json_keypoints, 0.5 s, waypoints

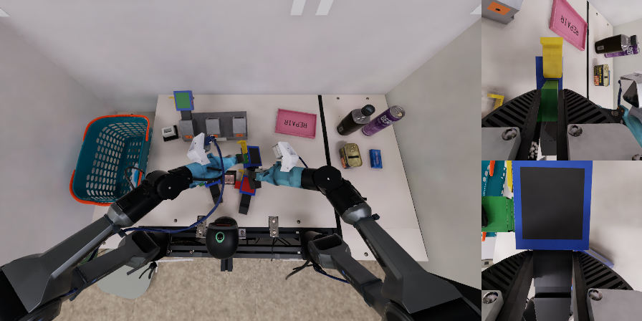R 236 -71 125, 24 70 -67, 22 -71 -67, 36. L 266 -13 175, 43 -67 -61, 0 -67 74, 14. Camera 111 -27 698, 28 1 -96, 1 -100 -1
{"right": {"points": [207.7, -154.9, 205.5, 230.4, -50.7, 143.7, 242.5, -90.5, 106.4]}, "left": {"points": [214.6, 67.1, 247.5, 266.3, -24.5, 187.3, 266.1, -1.8, 162.2]}}

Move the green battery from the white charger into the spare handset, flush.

{"right": {"points": [207.7, -154.8, 205.5, 234.3, -63.4, 131.8, 238.6, -77.7, 118.4]}, "left": {"points": [219.8, 49.6, 235.8, 271.6, -36.4, 169.4, 271.4, -22.9, 154.7]}}
